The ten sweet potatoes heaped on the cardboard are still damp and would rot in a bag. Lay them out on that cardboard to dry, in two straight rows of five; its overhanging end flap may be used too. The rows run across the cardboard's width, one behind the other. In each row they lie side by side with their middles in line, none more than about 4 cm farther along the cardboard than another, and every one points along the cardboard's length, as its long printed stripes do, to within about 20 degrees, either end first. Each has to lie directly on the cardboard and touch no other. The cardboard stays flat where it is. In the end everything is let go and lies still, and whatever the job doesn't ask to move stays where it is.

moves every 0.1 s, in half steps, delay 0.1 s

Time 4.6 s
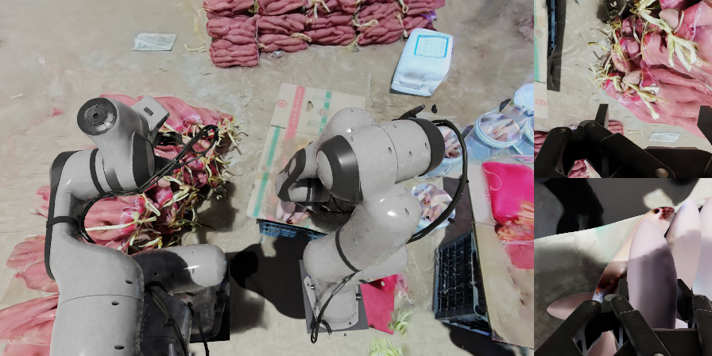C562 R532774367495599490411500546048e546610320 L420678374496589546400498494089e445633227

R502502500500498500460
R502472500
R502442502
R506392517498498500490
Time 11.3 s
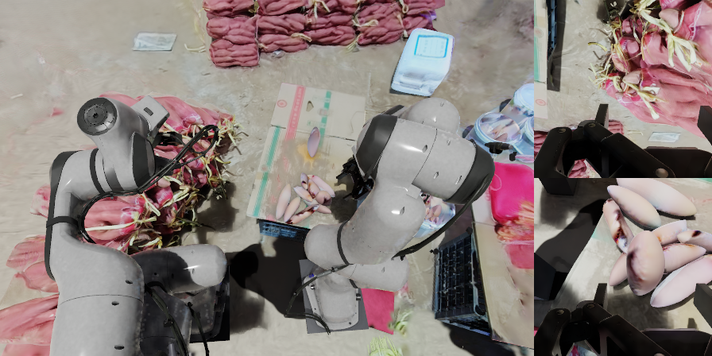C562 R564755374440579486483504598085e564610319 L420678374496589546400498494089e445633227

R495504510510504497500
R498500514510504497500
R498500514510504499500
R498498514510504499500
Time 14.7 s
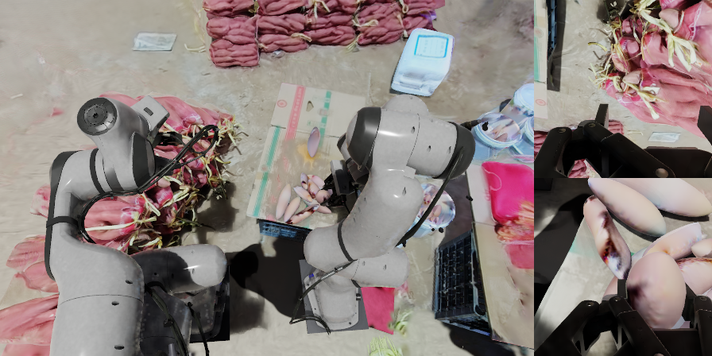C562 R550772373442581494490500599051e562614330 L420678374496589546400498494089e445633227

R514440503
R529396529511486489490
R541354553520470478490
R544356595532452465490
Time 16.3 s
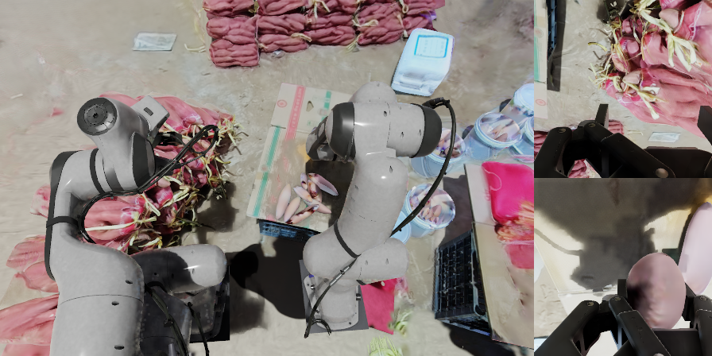C562 R567764436506593536404494529051e555621343 L420678374496589546400498494089e445633227

R511568531505488490490
R510540523505492492490
R508520519503494494490
R506508515502494496490
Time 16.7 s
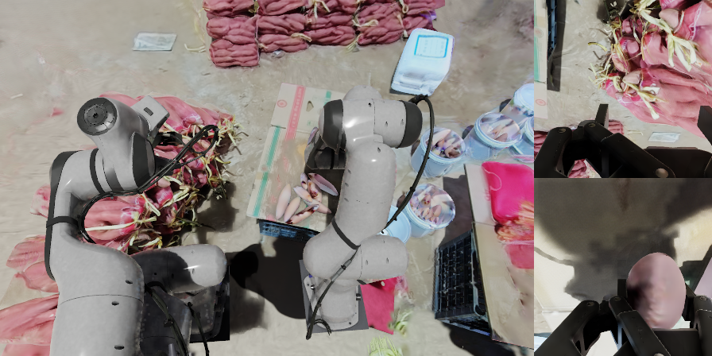C562 R568779440508592539403498523051e554633356 L420678374496589546400498494089e445633227

R507504513502494496490
R501508510502494496490
R499512508502494498490
R499510508502494498490
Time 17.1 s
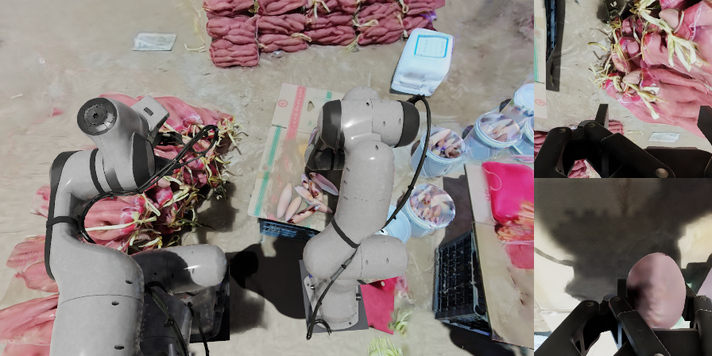C562 R569781441508591540403499523051e554634357 L420678374496589546400498494089e445633227

R499510508
R499510508
R499510508
R499510508
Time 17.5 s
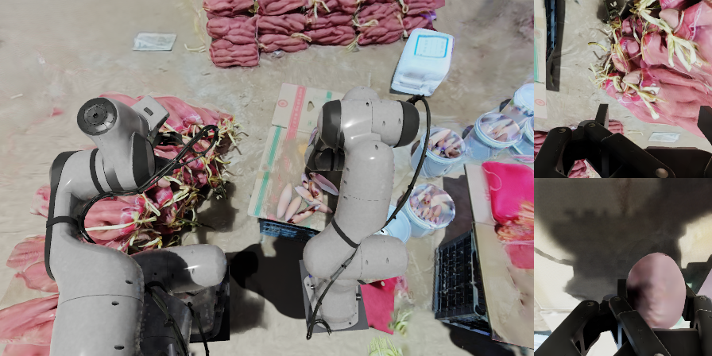C562 R569781441508591540403499523051e554635358 L420678374496589546400498494089e445633227

R499510508
R499510508
R499510508
R499510508500494498520
R499510508500494498520
R499510508500494498520
R499506508500496498513
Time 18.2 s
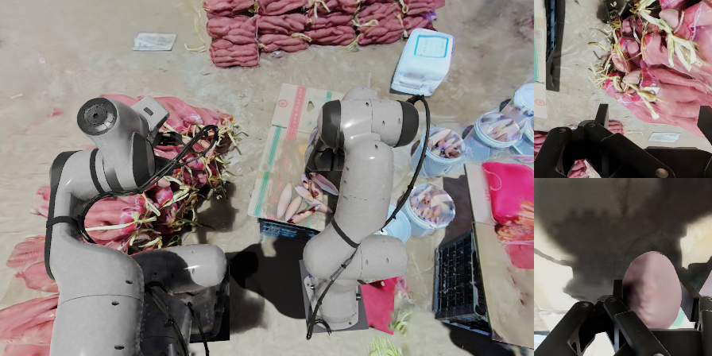C562 R569782441508591540402499522062e554635358 L420678374496589546400498494089e445633227

R502498504
R504492502
R504490498
R502490496
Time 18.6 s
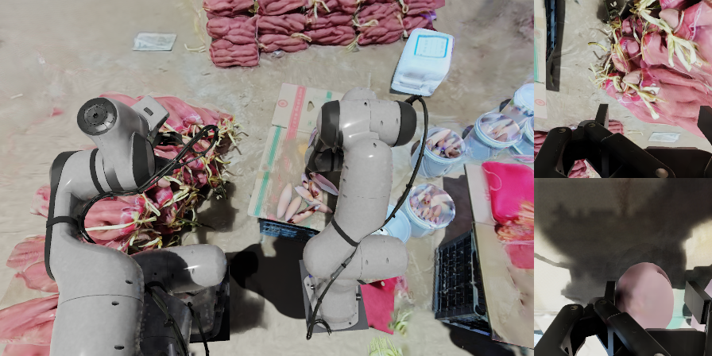C562 R569783442508591541402500520071e554637360 L420678374496589546400498494089e445633227

R500492496
R498492496
R496492496
R496492496
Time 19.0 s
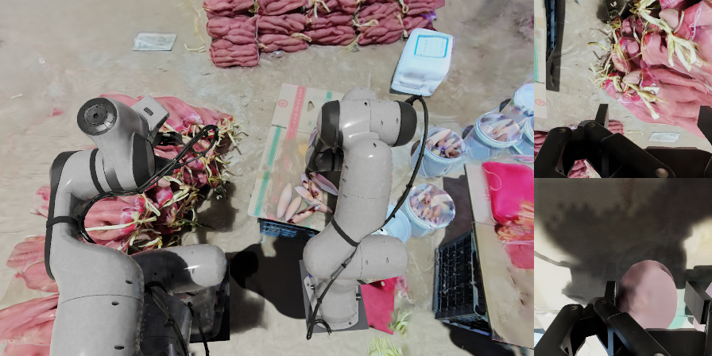C562 R570783443508591541402500520071e554637359 L420678374496589546400498494089e445633227

R494468481
R493444467
R488410428488480497500
R483388396481458494500
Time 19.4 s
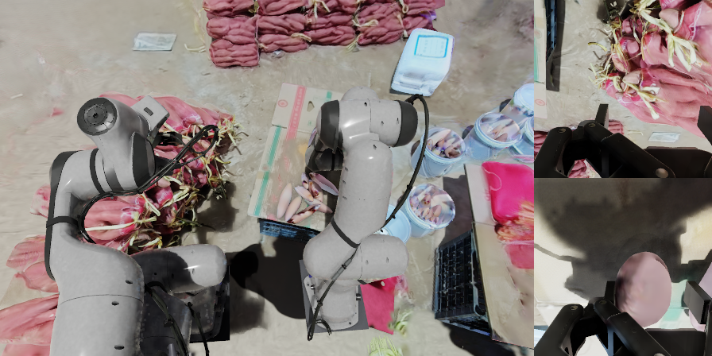C562 R569779442508590542402500520071e554633356 L420678374496589546400498494089e445633227

R482392369469434491500
R494416387473444493500
R504432388473438489500
R505458412479450490500
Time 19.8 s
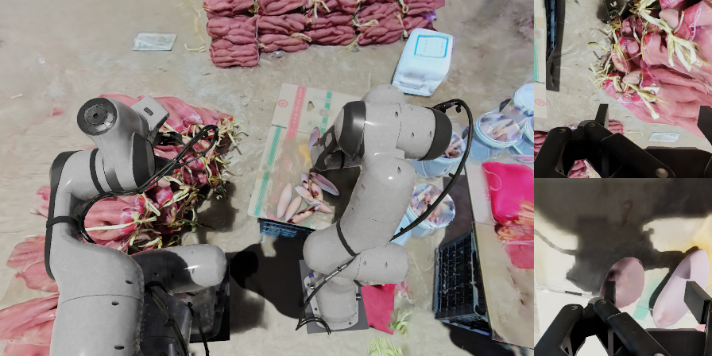C562 R565766429501595533400503495071e560620341 L420678374496589546400498494089e445633227

R495470401473434489500
R490472386467418488500
R488472366463408488495
R492470354461404486495
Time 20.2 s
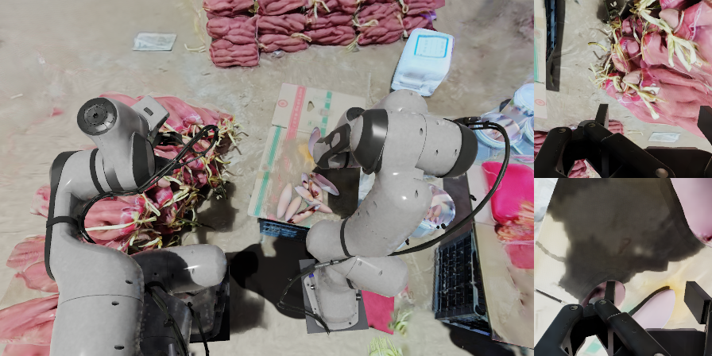C562 R564762414497598519408505462070e563614329 L420678374496589546400498494089e445633227

R491478358469418489500
R490486370475436489500
R494502407485460494500
R498514441492476497500
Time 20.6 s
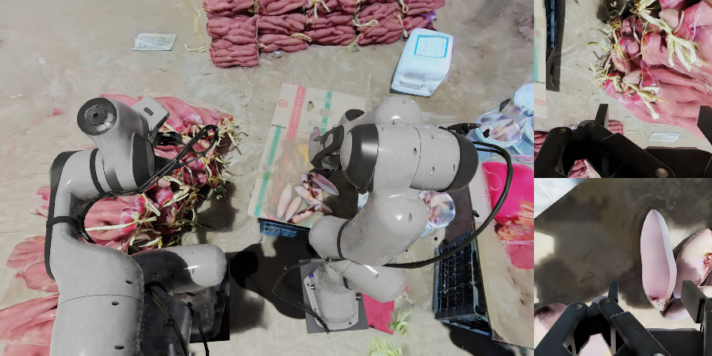C562 R562761395499600502429501430065e557609319 L420678374496589546400498494089e445633227

R501512472496488500500
R503508492500492500500
R504502504502494500500
R503500508502494502500
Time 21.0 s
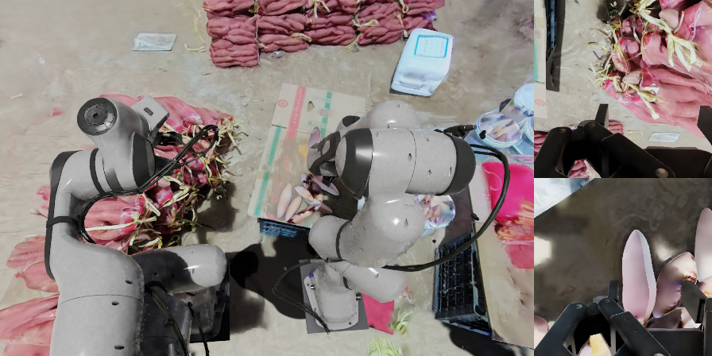C562 R561762389500600499433499426065e555609316 L420678374496589546400498494089e445633227

R503500508
R503500508
R501500508
R497500510
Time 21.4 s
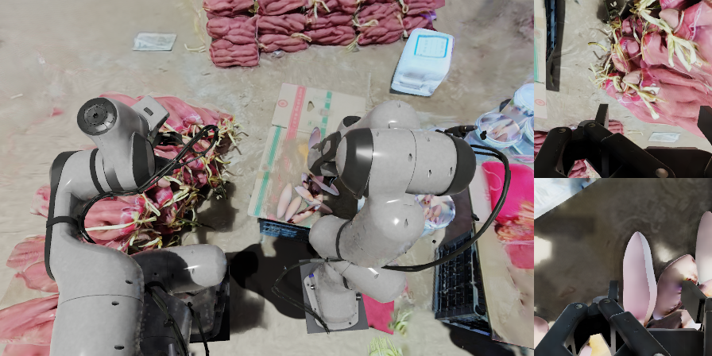C562 R562762389500600499434499425065e555609316 L420678374496589546400498494089e445633227

R495500508
R495500508
R495500506
R496500504
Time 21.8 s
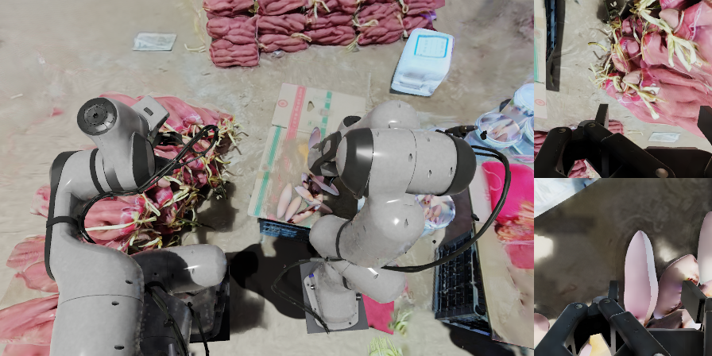C562 R562762389500600499435500424065e555609317 L420678374496589546400498494089e445633227

R498502504
hold
hold
hold
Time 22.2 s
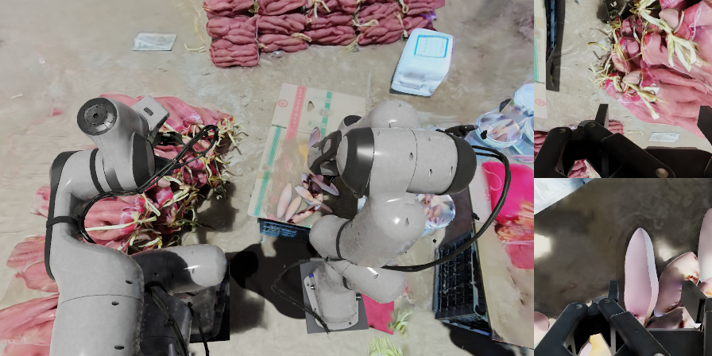C562 R562762390499600499435499424065e555609317 L420678374496589546400498494089e445633227

hold
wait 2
R504526500500498498500
R508554501500494498500
R506580501500494500500
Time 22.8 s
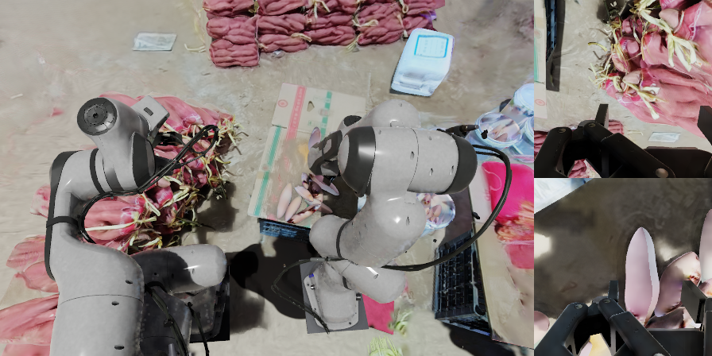C562 R562763390500600500436500423065e557609319 L420678374496589546400498494089e445633227

R500600500500494502500
R492598501
R486590502
R485568506
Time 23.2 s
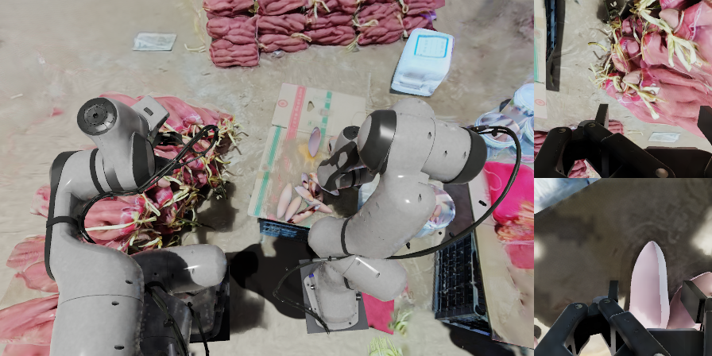C562 R564775389500600501439500421065e567615329 L420678374496589546400498494089e445633227

R489550509
R493528507
R495514506
R496504504
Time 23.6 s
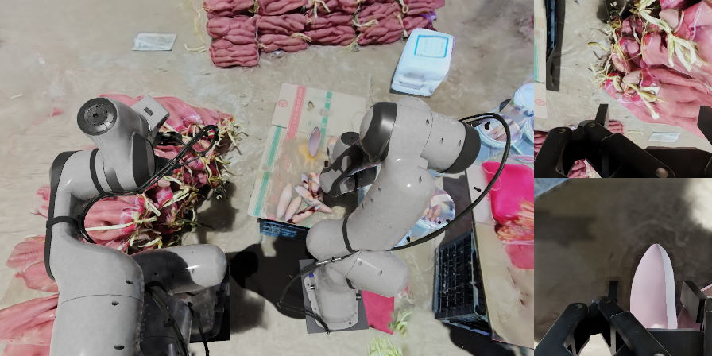C562 R563783390498600500439499421065e571620337 L420678374496589546400498494089e445633227

R496500502
R496502502500502498460
R496502500500502498460
R496502500500500498460
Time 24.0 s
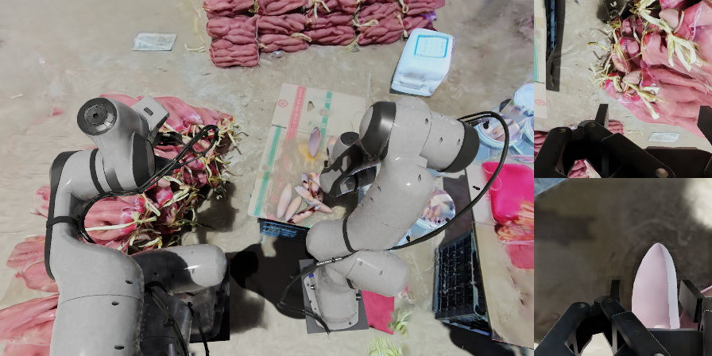C562 R563783390499600500439499421057e571620338 L420678374496589546400498494089e445633227

R498502500500500498460
R498502502500500500460
R498502502500500500460
R498500502500500500460
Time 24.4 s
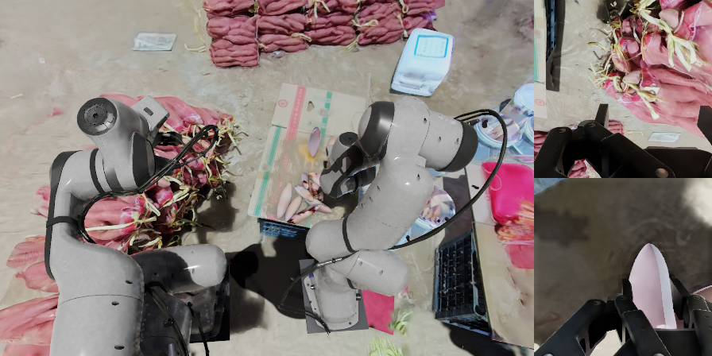C562 R563783390499600500439499421042e570620338 L420678374496589546400498494089e445633227

hold
R498468502
R498436502
R483390524498520500490
R482354536494536495490
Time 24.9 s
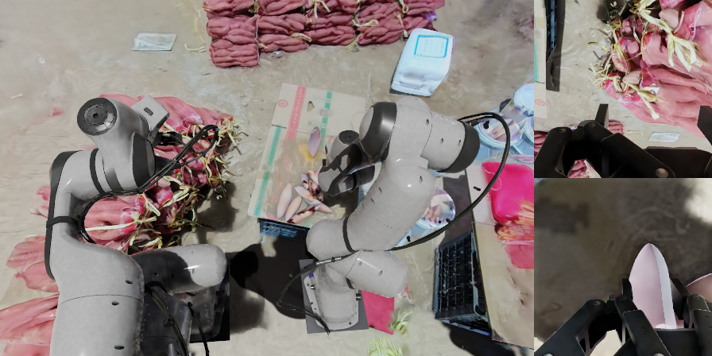C562 R560780392497600501437499423042e570619336 L420678374496589546400498494089e445633227

R462362568491558491490
R444384592489574489490
R423428616487590493490
R407464633486602497490
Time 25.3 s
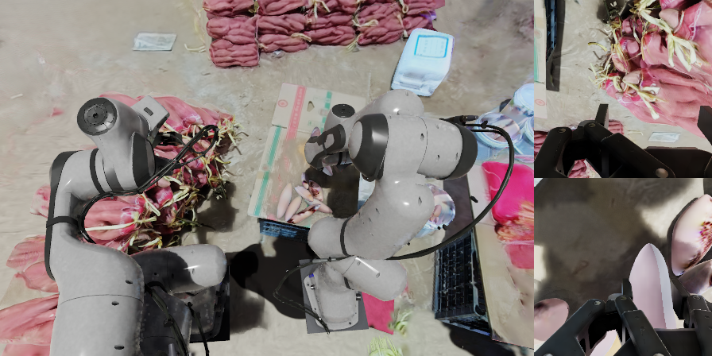C562 R553763406500600500416500445042e562613328 L420678374496589546400498494089e445633227

R400496644484606500490
R401518650484604502490
R412548645484592502490
R423570636484580500490
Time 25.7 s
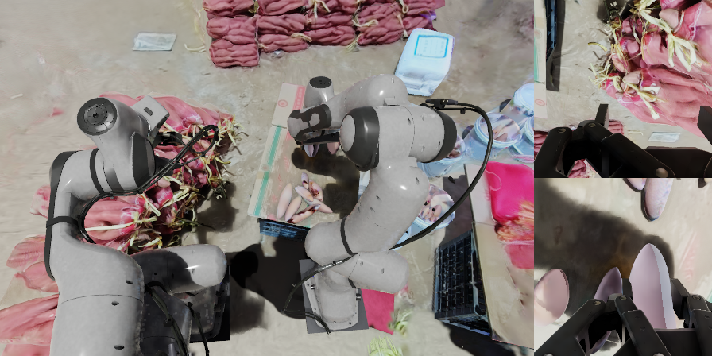C562 R537758427499600498400499495042e560619339 L420678374496589546400498494089e445633227

R447590603486556500490
R466602573488538499490
R488592539490520499490
R502576520492510499490
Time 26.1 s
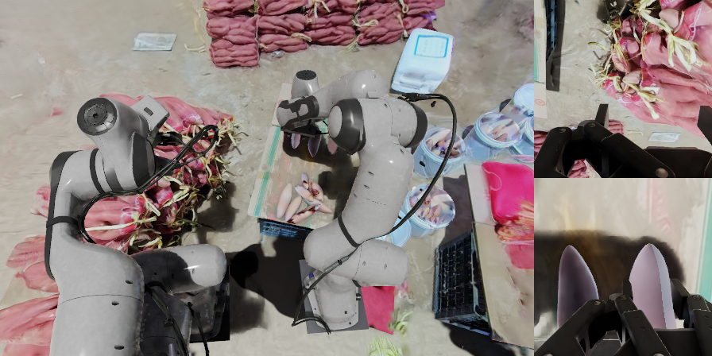C562 R527771441497600494403499524042e558633356 L420678374496589546400498494089e445633227

R507550513494504499490
R507532509
R503520508
R501516506
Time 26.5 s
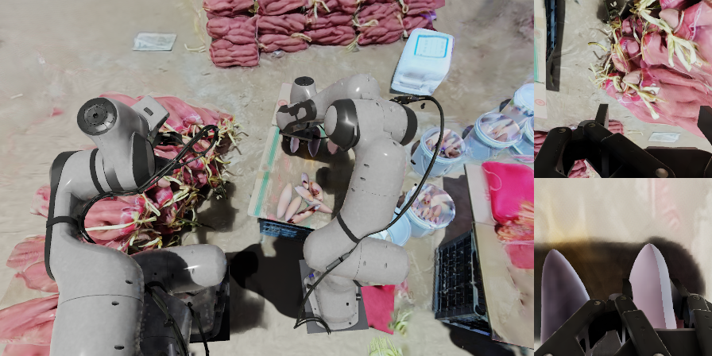C562 R527780443497600491404500527042e558640362 L420678374496589546400498494089e445633227

R502516504
R502516504
R504512504
R504512504
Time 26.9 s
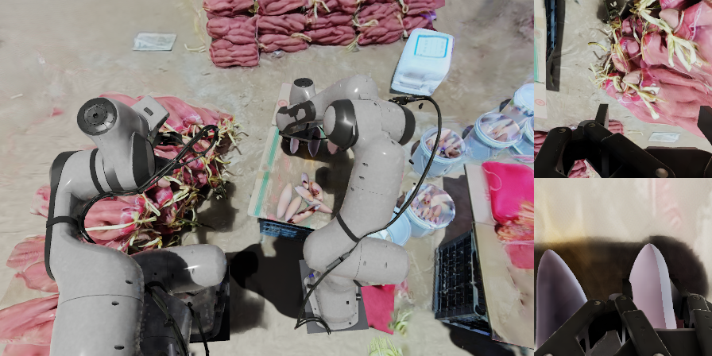C562 R527782443498600491404500527042e558641363 L420678374496589546400498494089e445633227

R504512504
R504512504
R504512504
R504512504
R504512504
R504512504
R504512504500500500520
R504512504500500500520
R504512504500500500520
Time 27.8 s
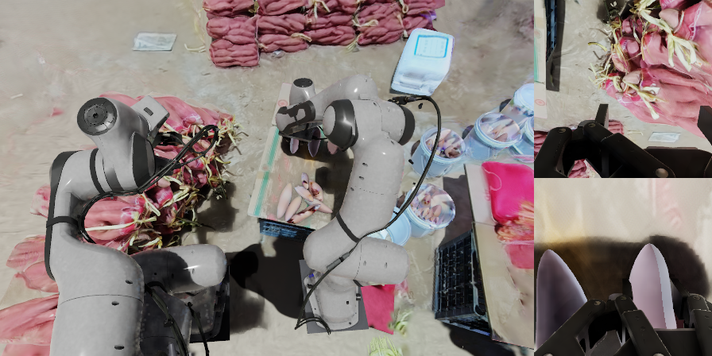C562 R527782443498600491404500527045e557642363 L420678374496589546400498494089e445633227

R502508502500500500512
R502502500
R500496498
R500492498
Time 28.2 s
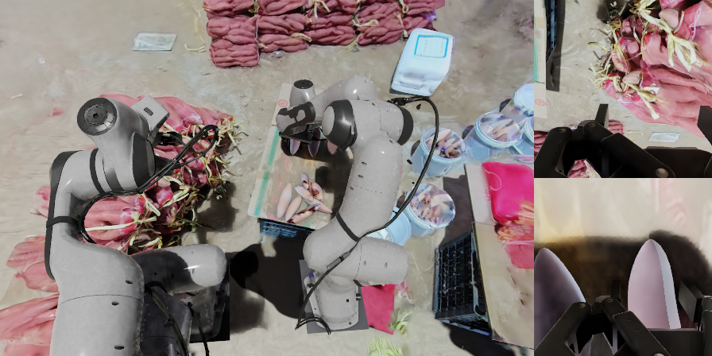C562 R528785444498600491404500527061e557643364 L420678374496589546400498494089e445633227

R500492496
R500492496
R500494496
R502494496
R502494496
R502464496
R504436498
R509396469496492502500
R515368435492484501500
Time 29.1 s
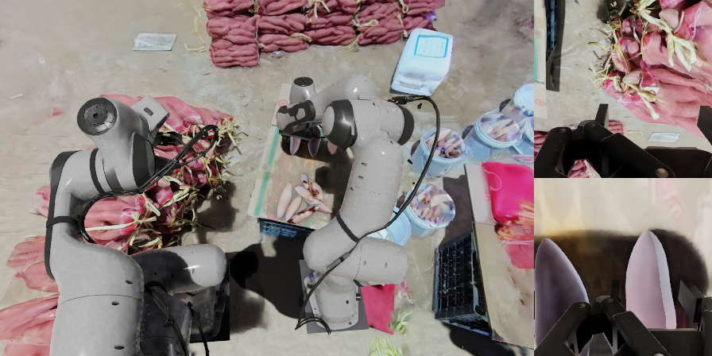C562 R528780446498600493404500527061e557640362 L420678374496589546400498494089e445633227

R523374380485472504500
R534392337483462504500
R538424313481458504500
R539450303483458504500
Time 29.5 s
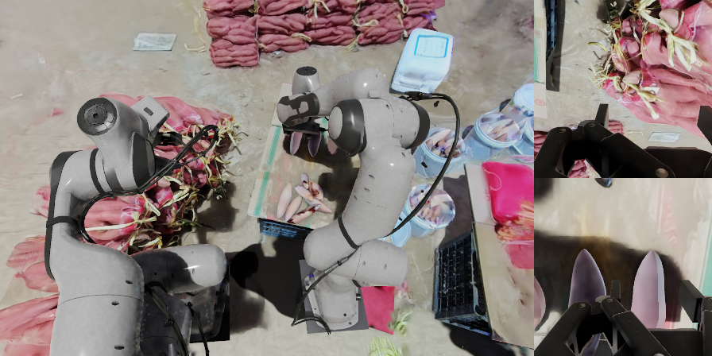C562 R530764435500599489401501514061e558628351 L420678374496589546400498494089e445633227

R533474323485466504500
R529488344489472505500
R520504390494482503500
R510518429500490504500
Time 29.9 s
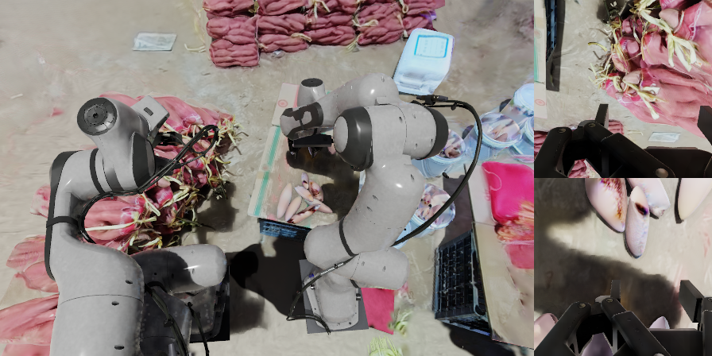C562 R535760414502598482400502498061e557618338 L420678374496589546400498494089e445633227

R502516460501496506500
R498512480501498506500
R499504490501498506500
R500500496501498506500
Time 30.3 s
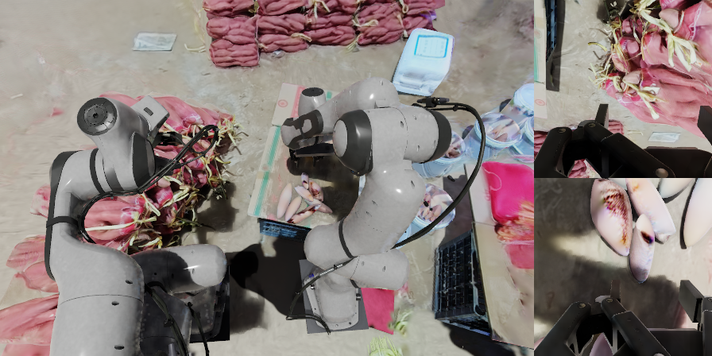C562 R536762405503598481400502495061e556616335 L420678374496589546400498494089e445633227

R500498498501498506500
R498498498501498506500
R496498496
R496498496
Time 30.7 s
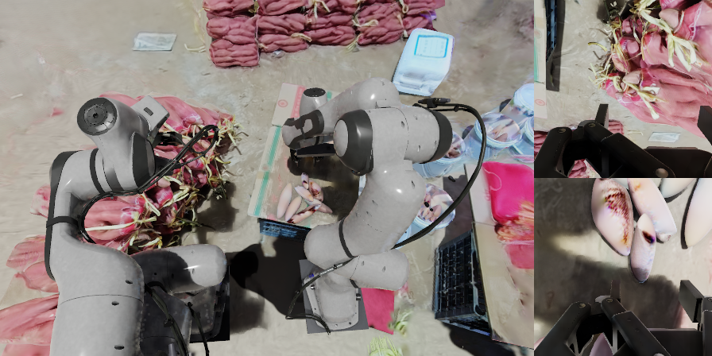C562 R537763405502598482400501494061e557616334 L420678374496589546400498494089e445633227

R496498498
R498498498
hold
hold
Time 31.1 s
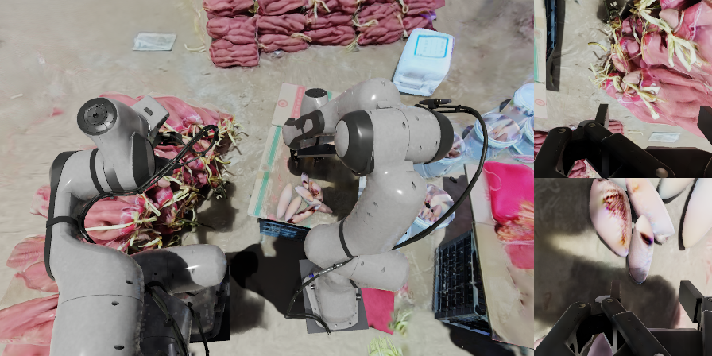C562 R536762404500598482400499494061e557616334 L420678374496589546400498494089e445633227

hold
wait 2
R498526496
R497554492498502500500
R498580486498504500495
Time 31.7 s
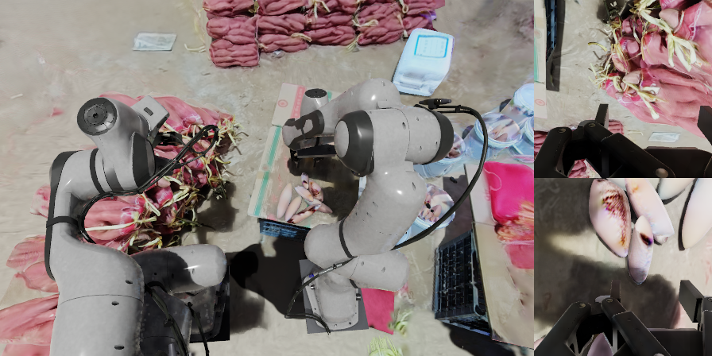C562 R536763404500598482400499494061e557616334 L420678374496589546400498494089e445633227

R498600486498504498495
R499600488
R495594491
R494574495
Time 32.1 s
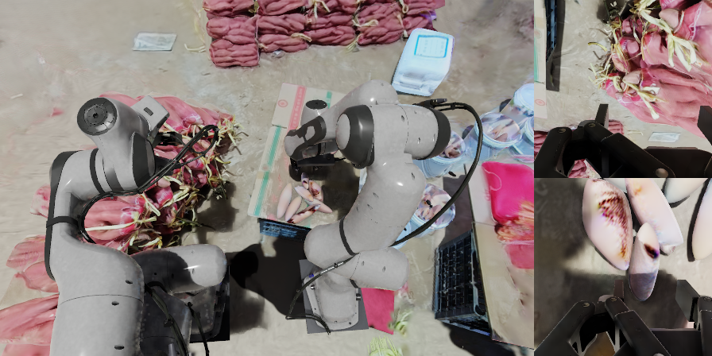C562 R536773401499598482400498495056e559619340 L420678374496589546400498494089e445633227

R496558500
R498540504
R499526508
R499520510
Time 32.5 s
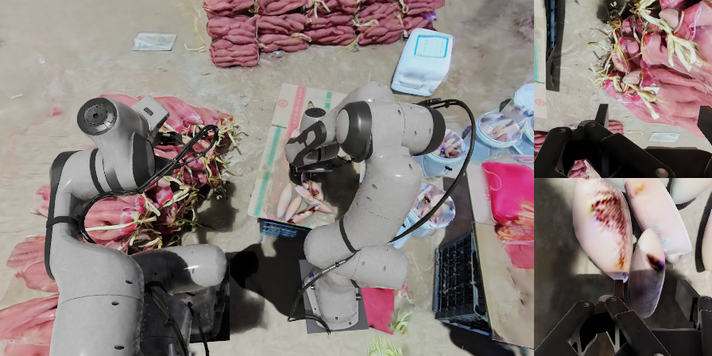C562 R536780399498598481400497495056e560623345 L420678374496589546400498494089e445633227

R501516510
R501518510499500494460
R501518510499500494460
R499518508498502496460
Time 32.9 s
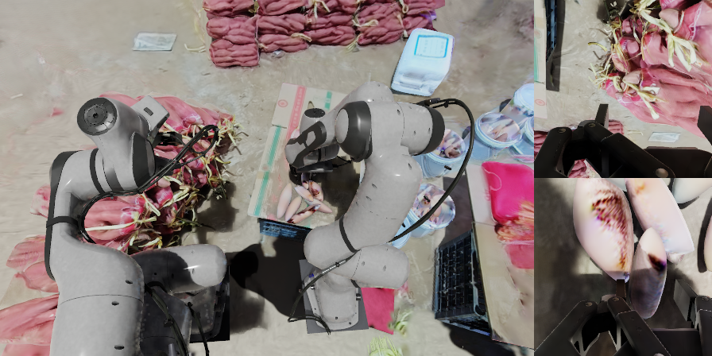C562 R536781400499598482400498495048e560623345 L420678374496589546400498494089e445633227

R497514506498502498460
R498508504498502500466
R498506504498500500470
R500506504498500500470
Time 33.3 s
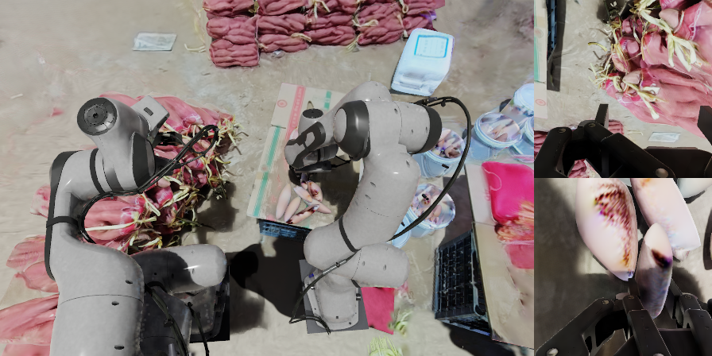C562 R536782400500598482400499496030e559624346 L420678374496589546400498494089e445633227

R500506504498500500470
R500506504
R500506504
R499478506
R499448508
R488408539504504500490
R477372562508508499490
R463376597514514498490
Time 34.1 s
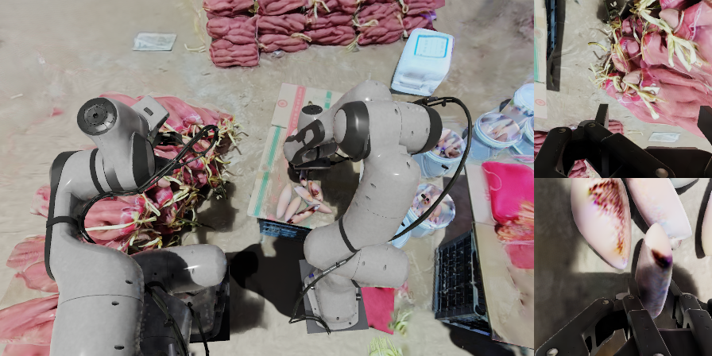C562 R534777404500599484400499497030e558623345 L420678374496589546400498494089e445633227

R453396618518518498490
R443436635520524498490
R434470642520528498490
R433500652520528498490
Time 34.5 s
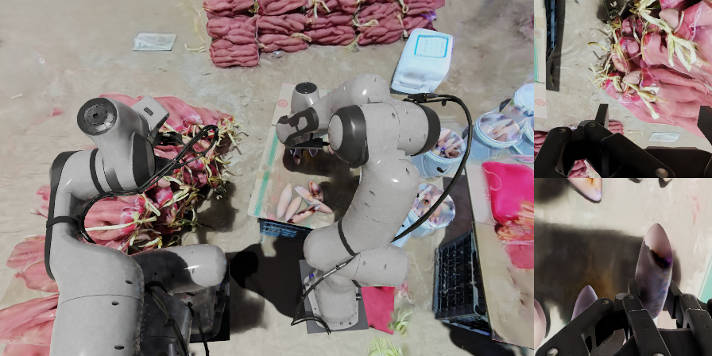C562 R527763424500600497400500506030e555621342 L420678374496589546400498494089e445633227

R434520660520526498490
R441540659520522500490
R445552653518520500490
R459568622512514499490
